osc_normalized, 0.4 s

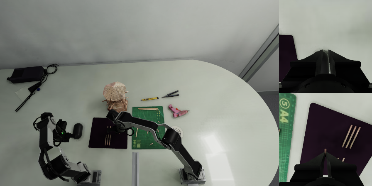R 253 122 58, 9 25 -96, -26 94 22, 3. L 192 428 95, -1 0 -100, 2 100 0, 12. Camera -106 -19 1015, 56 0 -83, -2 -100 -2

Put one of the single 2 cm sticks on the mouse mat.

[0.072, 0.321, -0.045, 0.136, -0.013, -0.259, 1.00, 0.000, 0.000, 0.000, 0.000, 0.000, 0.000, 0.73]
